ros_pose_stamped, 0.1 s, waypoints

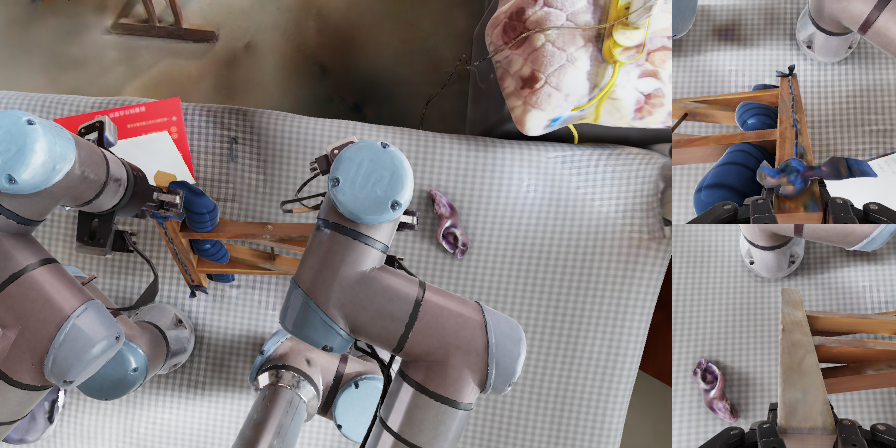R 316 -187 283, -13 -2 -99, -1 100 -2, 36. L 302 141 292, -12 -2 -99, -1 100 -1, 34. Camera 324 -178 995, -2 6 -100, 13 -99 -6
right_pose: {position: {x: 0.3159, y: -0.1866, z: 0.2834}, orientation: {x: 0.005, y: -0.998, z: 0.010, w: 0.063}}
right_gripper: {position: 0.0364}
left_pose: {position: {x: 0.3017, y: 0.1409, z: 0.2917}, orientation: {x: 0.006, y: -0.998, z: 0.008, w: 0.062}}
left_gripper: {position: 0.0344}

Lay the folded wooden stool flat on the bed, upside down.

right_pose: {position: {x: 0.3225, y: -0.1883, z: 0.2546}, orientation: {x: 0.002, y: -0.992, z: 0.011, w: 0.123}}
right_gripper: {position: 0.0138}
left_pose: {position: {x: 0.3120, y: 0.1398, z: 0.2651}, orientation: {x: 0.006, y: -0.988, z: 0.008, w: 0.152}}
left_gripper: {position: 0.0136}
